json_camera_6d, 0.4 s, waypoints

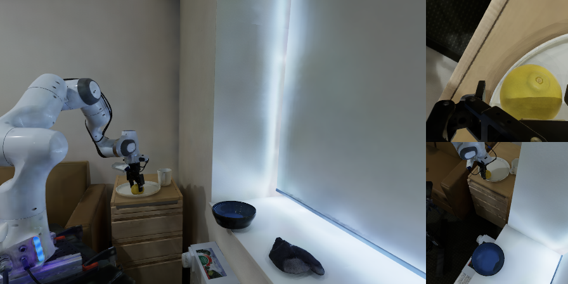R -438 275 1415, 6 98 20, -73 -9 68, 89. Camera 715, 1 -99 -14
{"arm": {"position": [-0.438, 0.275, 1.415], "rotation": [-0.680, 0.182, -0.711, -0.732, -0.095, 0.675], "gripper": 0.089}}

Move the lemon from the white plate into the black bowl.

{"arm": {"position": [-0.437, 0.281, 1.425], "rotation": [-0.679, 0.187, -0.710, -0.732, -0.106, 0.673], "gripper": 0.049}}
